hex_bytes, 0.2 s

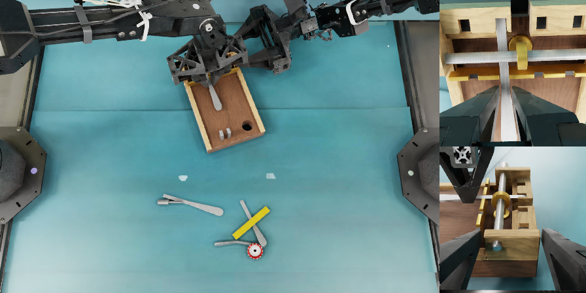R 35 634 404, -94 14 -32, -33 1 95, 46. L -26 634 335, 2 100 -2, 95 -1 32, 9. Camera 685, 0 96 28, 100 0 0

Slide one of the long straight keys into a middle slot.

8627F57D380080080003D7F28037BE800800800BA3
